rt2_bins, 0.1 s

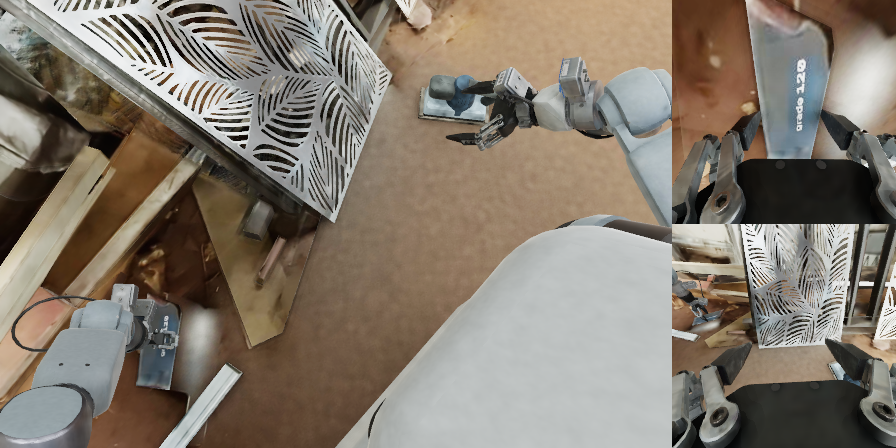R 302 -450 372, 74 31 -59, 38 -92 -1, 101. L 496 255 7, 0 0 -100, -74 -68 0, 80. Camera 127 53 1186, 22 -23 -95, -73 -69 0

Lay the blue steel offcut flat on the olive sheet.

0 128 128 128 128 128 128 0 127 127 143 128 129 128 157
